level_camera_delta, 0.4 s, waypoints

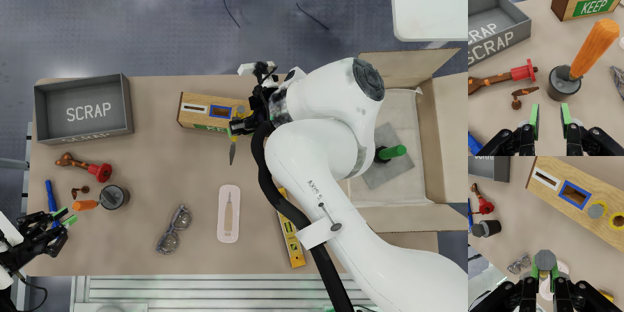R -6 695 138, -57 82 -3, 79 55 26, 16. L -437 786 -63, 54 61 58, 81 -19 -55, 31. Camera 904, -1 99 11, 100 1 0

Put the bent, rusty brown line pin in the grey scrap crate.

R511502512523490502484 L464543531515503513499
